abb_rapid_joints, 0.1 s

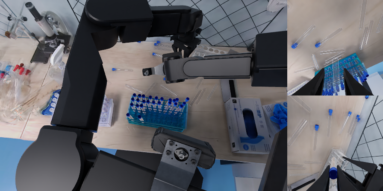R joints -103 6 112 -104 -56 5 68, 543 72 181, 60 10 -79, 71 39 59, 11. L joints 95 -13 -108 67 120 27 -84, 618 49 151, -31 -6 -95, -34 -92 17, 31. Torso joints 120. Base. Camera 160 35 722, 39 17 -91, 33 -94 -4
T_ROB_R: MoveAbsJ [-102.9,5.5,112.5,-103.7,-55.6,4.7,68.1], vmax, fine, tool0;
T_ROB_R: g_MoveTo 11.0;
T_ROB_L: MoveAbsJ [94.9,-12.8,-108.1,66.5,120.3,27.4,-84.4], vmax, fine, tool0;
T_ROB_L: g_MoveTo 30.9;
Set_torso [120.0];
Set_base [0.0,0.0,0.0];

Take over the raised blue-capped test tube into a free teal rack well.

T_ROB_R: MoveAbsJ [-104.1,6.5,108.6,-103.7,-61.4,6.2,67.8], vmax, fine, tool0;
T_ROB_R: g_MoveTo 0.0;
T_ROB_L: MoveAbsJ [95.5,-16.7,-108.2,67.5,119.0,23.8,-84.3], vmax, fine, tool0;
T_ROB_L: g_MoveTo 32.3;
Set_base [0.0,0.0,-0.1];
